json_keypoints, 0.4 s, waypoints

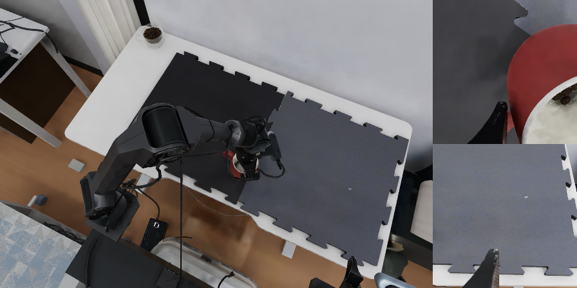R 100 -309 357, 76 1 -65, 4 -100 2, 88. L 277 25 131, -3 2 -100, -82 -57 1, 88. Camera 6 -2 964, 33 15 -93, 41 -91 0
{"right": {"points": [8.9, -311.1, 435.6, 97.8, -255.6, 356.0, 101.6, -363.3, 358.2]}, "left": {"points": [280.7, 23.2, 250.6, 232.8, -5.3, 131.3, 321.8, 56.3, 130.0]}}

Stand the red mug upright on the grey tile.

{"right": {"points": [9.0, -311.1, 435.4, 97.9, -255.8, 355.9, 101.8, -363.3, 358.2]}, "left": {"points": [277.8, -70.7, 253.8, 244.4, -80.8, 134.1, 307.7, -56.4, 133.6]}}
